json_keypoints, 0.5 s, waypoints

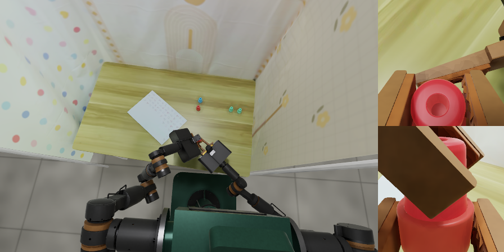R 361 83 125, 67 75 -1, 75 -67 1, 23. L 365 88 152, 38 -60 -70, -85 -53 0, 17. Camera 176 123 1042, 28 2 -96, 7 -100 0
{"right": {"points": [281.5, -6.7, 126.0, 345.3, 97.3, 125.2, 377.6, 68.4, 125.5]}, "left": {"points": [319.0, 160.4, 235.3, 349.6, 78.1, 151.5, 380.5, 97.6, 151.6]}}

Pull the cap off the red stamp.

{"right": {"points": [281.4, -7.1, 114.3, 349.2, 93.2, 113.5, 373.6, 71.4, 113.7]}, "left": {"points": [320.8, 160.2, 234.7, 358.0, 82.1, 150.8, 376.6, 94.0, 150.9]}}
